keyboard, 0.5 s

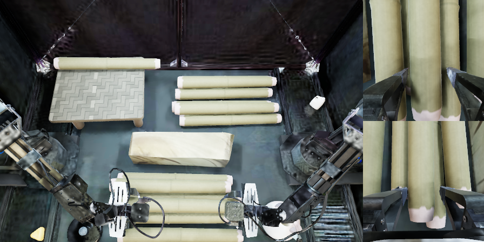R 167 896 136, -56 80 22, 3 -25 97, 49. L -127 887 135, 44 88 20, -2 23 -97, 56. Camera 959, 2 90 44, 100 -2 0

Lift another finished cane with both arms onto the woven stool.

R> x21 L> d1 x27
